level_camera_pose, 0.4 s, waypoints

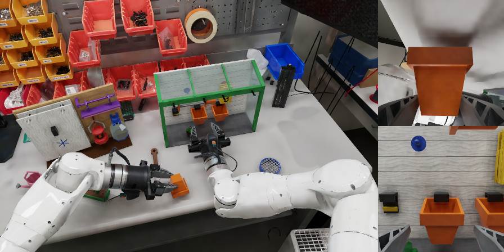R 28 703 653, -20 -1 98, 98 0 20, 61. L -70 704 435, 87 45 19, -30 18 94, 35. Camera 774, -3 73 69, 100 3 0
R507676413480499598598500520061 L483676359587545519470518594035

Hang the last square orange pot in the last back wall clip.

L482675359589538524460542581000
